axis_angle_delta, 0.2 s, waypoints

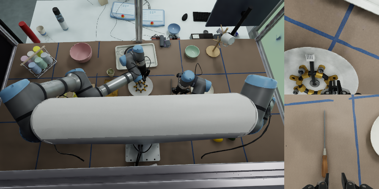R 352 -302 142, 0 0 -100, -9 -100 0, 30. L 525 -37 66, -37 -16 -91, 40 -91 -1, 12. Camera -165 23 1438, 37 -2 -93, -4 -100 1

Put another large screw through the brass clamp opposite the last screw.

right position: 0.0 0.0 0.0; gripper: 3.0
left position: 0.0 0.0 -0.4; rotation: -0.78 -0.20 -0.59 0.1; gripper: 0.0
